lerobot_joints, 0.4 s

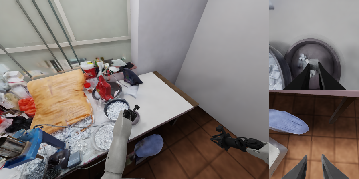R joints 13 -92 38 98 -67 -5 12, 400 -533 110, 47 27 -84, 50 -86 1, 30. L joints 5 -4 -6 -89 -52 43 54, 604 81 80, 47 -29 -83, -66 -74 -12, 17. Torso joints -304. Base. Camera 159 58 833, 74 2 -67, 2 -100 -1
{"right_j1.pos": 12.6, "right_j2.pos": -92.0, "right_j3.pos": 37.9, "right_j4.pos": 98.2, "right_j5.pos": -66.6, "right_j6.pos": -5.0, "right_j7.pos": 11.8, "right_grip.pos": 33, "left_j1.pos": 4.6, "left_j2.pos": -4.0, "left_j3.pos": -5.6, "left_j4.pos": -89.3, "left_j5.pos": -52.4, "left_j6.pos": 42.5, "left_j7.pos": 53.9, "left_grip.pos": 19, "t1.pos": -304.5, "forward.pos": 0.0, "left.pos": 0.0, "turn_left.pos": 0.0}

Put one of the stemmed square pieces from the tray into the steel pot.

{"right_j1.pos": 12.6, "right_j2.pos": -92.0, "right_j3.pos": 37.9, "right_j4.pos": 98.2, "right_j5.pos": -66.6, "right_j6.pos": -5.0, "right_j7.pos": 11.8, "right_grip.pos": 33, "left_j1.pos": 5.3, "left_j2.pos": -4.7, "left_j3.pos": -5.7, "left_j4.pos": -87.3, "left_j5.pos": -52.4, "left_j6.pos": 42.1, "left_j7.pos": 52.6, "left_grip.pos": 0, "t1.pos": -304.5, "forward.pos": -0.2, "left.pos": 0.2, "turn_left.pos": 0.0}
